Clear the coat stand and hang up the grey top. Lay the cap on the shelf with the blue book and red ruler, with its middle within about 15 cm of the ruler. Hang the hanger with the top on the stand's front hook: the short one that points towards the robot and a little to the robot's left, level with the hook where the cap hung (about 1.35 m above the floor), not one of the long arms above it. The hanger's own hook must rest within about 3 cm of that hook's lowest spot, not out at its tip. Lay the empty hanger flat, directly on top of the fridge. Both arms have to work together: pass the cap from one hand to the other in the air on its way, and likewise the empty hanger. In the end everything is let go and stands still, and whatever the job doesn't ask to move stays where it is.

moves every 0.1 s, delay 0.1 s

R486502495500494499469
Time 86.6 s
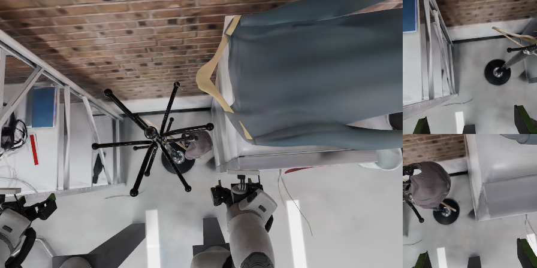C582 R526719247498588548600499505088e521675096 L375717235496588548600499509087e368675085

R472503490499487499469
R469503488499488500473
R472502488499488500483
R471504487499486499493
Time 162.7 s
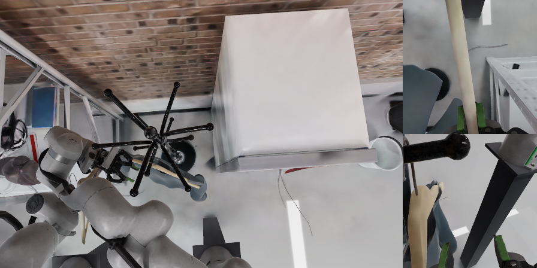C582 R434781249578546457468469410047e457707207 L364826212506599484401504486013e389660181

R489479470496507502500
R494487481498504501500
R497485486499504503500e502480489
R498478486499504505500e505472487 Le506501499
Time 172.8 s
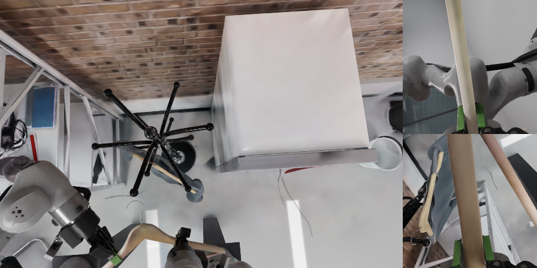C582 R483714202485598513476509403022e559686102 L441705189559531425481595524013e350650140

R500500500500500500479
R500500499500500500479
R500500499500500500479
hold
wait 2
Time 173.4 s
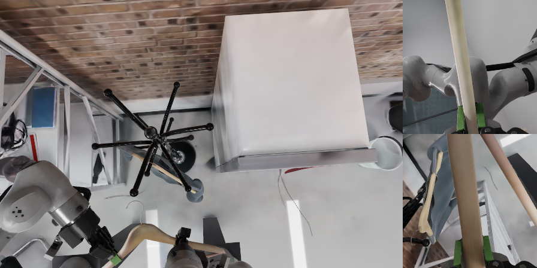C582 R483714202485598513476509403021e560686102 L441705189559531425481595524013e350650141

hold
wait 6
L500500501500500500537
L500500501500500500537
L500500501500500500536
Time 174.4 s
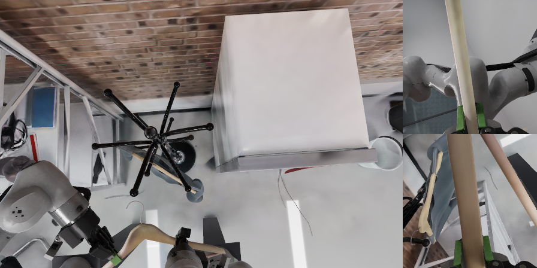C582 R483714202485598512477509403021e560687102 L441705190559531425481595524018e350650141

R500499502 L500501498499501500527
R501499502 L500501499499501500517
R501499502 L500501500500500500508
hold
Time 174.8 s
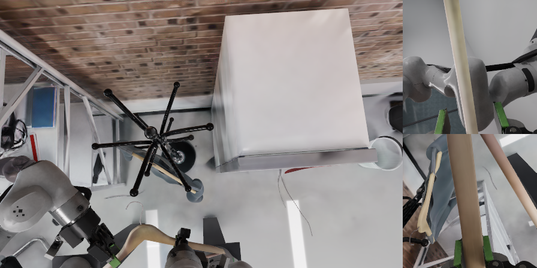C582 R483714202485598512476509403021e560687102 L441706190558531425481595524049e350649141

hold
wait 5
L492495511
L483491522
L479489526
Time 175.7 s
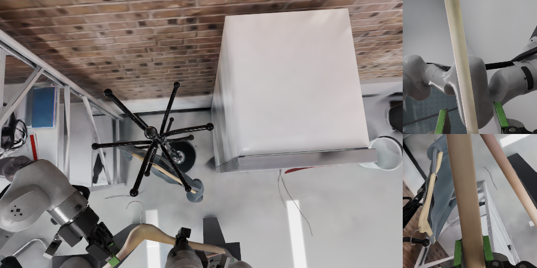C582 R483714202485598513476509403021e560686102 L440704192559531426481595524049e350649142

L481491524
L482491525
L481490525
R510493508499503499490 L489494514
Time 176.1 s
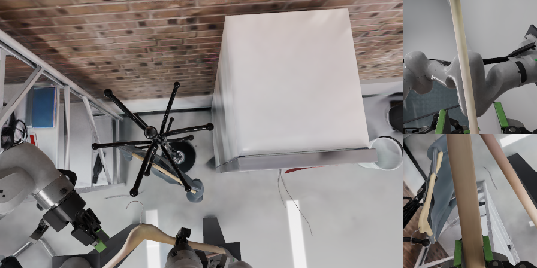C582 R483714202485598513476509403021e559686102 L431700203559531426481595524049e353649147

R521487517497506499490 L499499502
R527483521496506499490 L501501499
R516489512497503499490
R515490509498504499490
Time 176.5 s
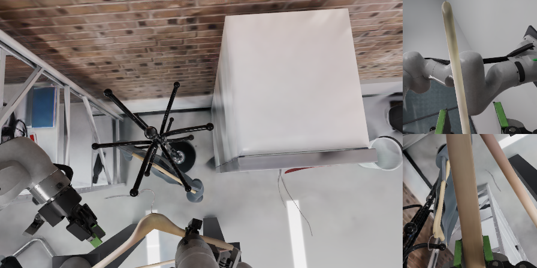C582 R491709209487599510470506405021e556681104 L430699205558531425481595524049e355649149

R520487512498505500490
R527483518497506500490
R516489511497503500490e487487505
R515490510497503500490e487488504
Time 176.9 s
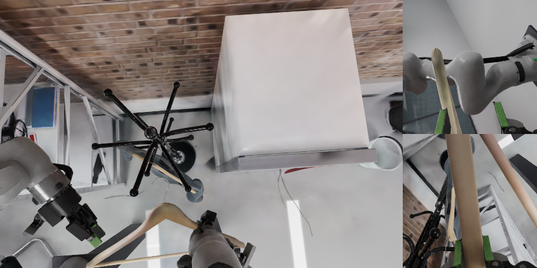C582 R499704214488599508463503407021e553677106 L430699205559531425481595524049e355649149

R521487512498505500490
R528482516497506500490
R516489510497503500490
R515490510498503500490
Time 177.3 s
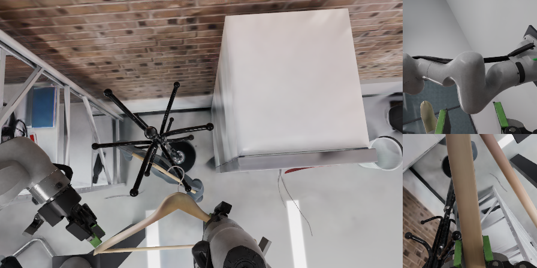C582 R508698220488599506456500410021e548671109 L430699205559531425481595524049e355649149

R521488512498505500490
R529483515497506501490
R517489509497503501490
R515490509498503500490e490490509
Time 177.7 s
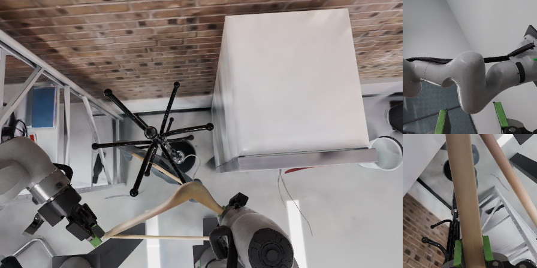C582 R517693225488599504450497413021e546667114 L430699205559531425481595524049e355649149

R521489511498505500490e489489510
R529485516498506501490
R517490510498503501490
R515492510498503501490
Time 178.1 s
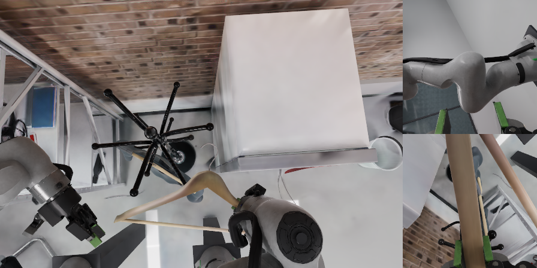C582 R526689231487599502444495417021e542662119 L430699205559531425481595524049e355649149

R521491513498505501490
R529488519497506501490
R517492511498503500490
R515494512498503500490
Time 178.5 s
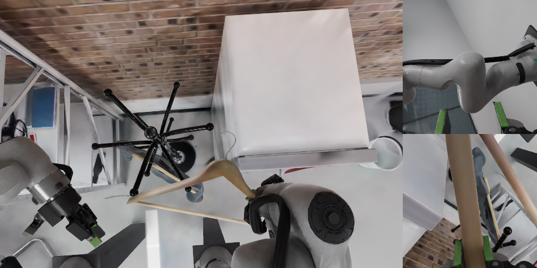C582 R535685237486599501439492421021e541658126 L430699205559531425481595524049e355649149

R520495515498506501490
R529493522498507501490
R515495514498503500490e490491519
R512497513498503500490e490492518
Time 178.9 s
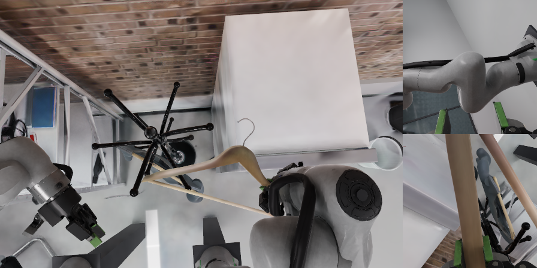C582 R544683244486599500433490427021e538654134 L430699205559531425481595524049e355649149

R518498517498506500490
R526498525499507501490
R514498517499504501490
R511498517499504500490
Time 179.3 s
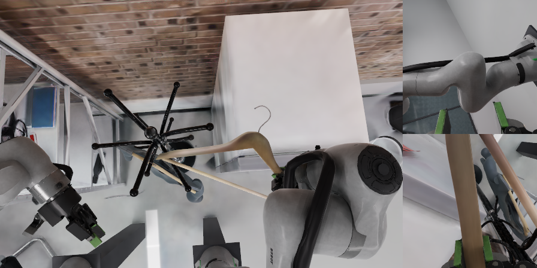C582 R552683252487599499427489432021e535651144 L430699205559531425481595524049e355649149

R514499521499507500490
R521501530499508500490
R511501519499504500490
R508502518500505500490
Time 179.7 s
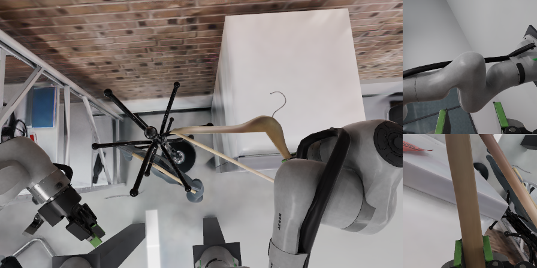C582 R559683261488599499421489440021e531650155 L430699205559531425481595524049e355649149

R511504521500507500490
R518508531499508499490
R509505522499505499490
R508505519500504499490
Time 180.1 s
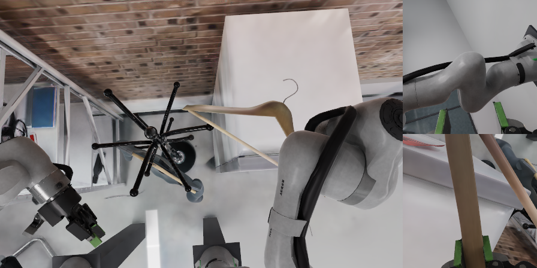C582 R565686271490599499415490448021e528650166 L430699205559531425481595524049e355649149

R512507519501506499490
R517514528500508498490
R507511521499504499490
R506508518500504499490
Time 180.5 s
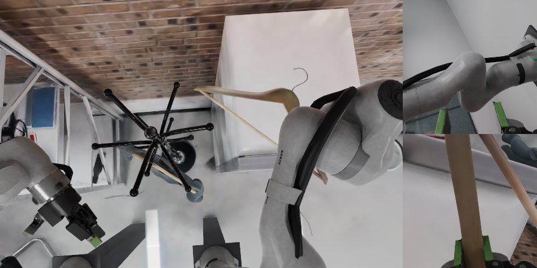C582 R570691280493600499411493455021e525651177 L430699205559531425481595524049e355649149

R511509518501505499490
R516517527500506498490
R508513520499504499490
R507509517500503499490
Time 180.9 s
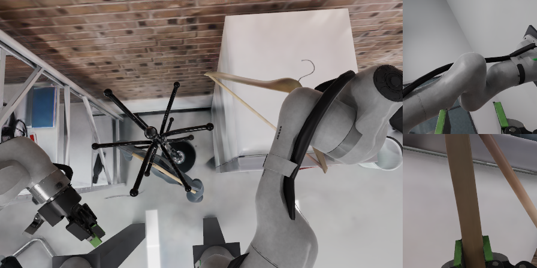C582 R575696289495600499408496462021e523654187 L430699205559531425481595524049e355649149

R510509517501504500490
R516519525500505499490
R509515519500503499490
R507510517501503499490
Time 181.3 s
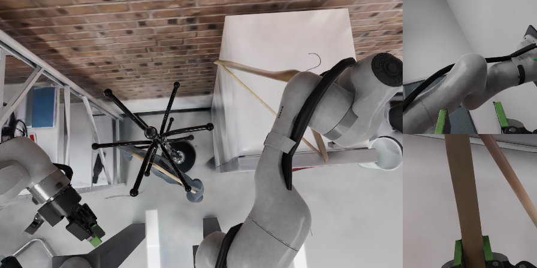C582 R581703297497600499406497467021e523659197 L430699205559531425481595524049e355649149

R510509517502504500490
R515518523500504500490
R509516519
R504507513500502499490
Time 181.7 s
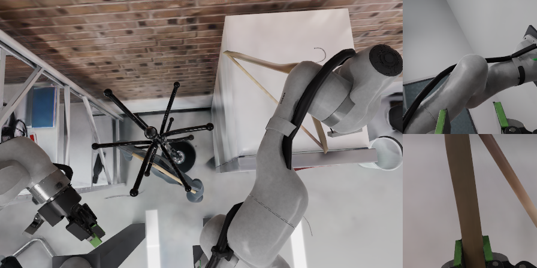C582 R586709304499600500404499471021e525665205 L430699205559531425481595524049e355649149

R503503508501503500490
R505508510
R506510511
R503505509501501500490
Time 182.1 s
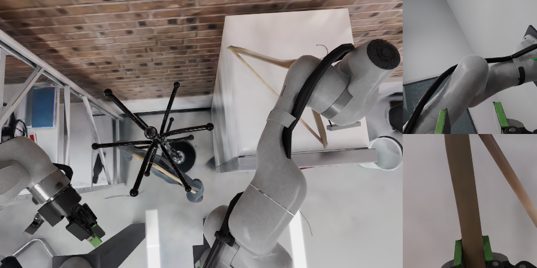C582 R589713308500600500403500474021e526669210 L430699205559531425481595524049e355649149

R501502506
R500502505
R502504505501502500490
R502503506
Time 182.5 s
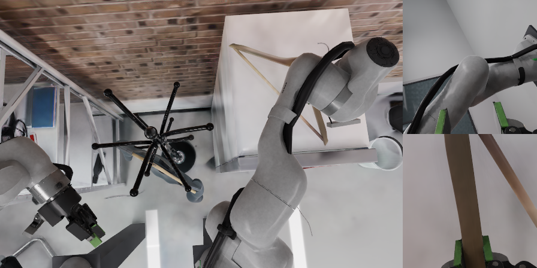C582 R590715311500600501403500475021e528671212 L430699205559531425481595524049e355649149

R501503505
R499501504
R499500502
R497498501
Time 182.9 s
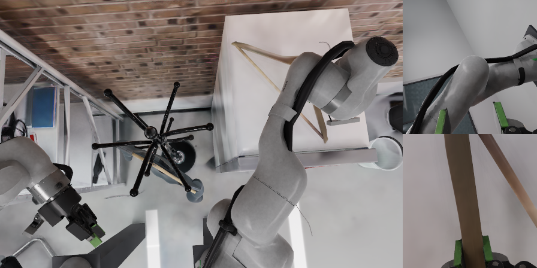C582 R591716312500600501403501476021e529672213 L430699205559531425481595524049e355649149

R498498500
R498498500
R498498500
R498499500
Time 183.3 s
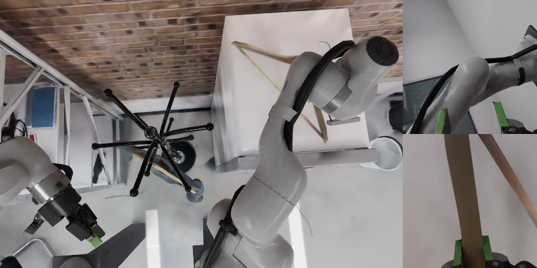C582 R591716312500600502403501476021e529672213 L430699205559531425481595524049e355649149

hold
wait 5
R501512499499501500490
R501524498
R502528499499500500490
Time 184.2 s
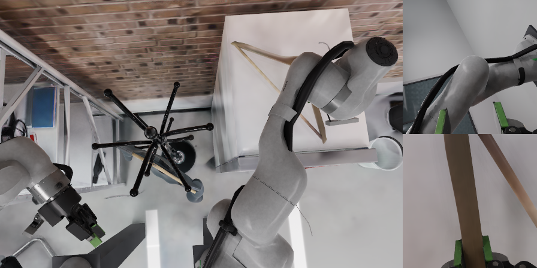C582 R591719312499600501403499477021e528672213 L430699205559531425481595524049e355649149

R501522499
R501515499
R501515500
R501509500500500499526
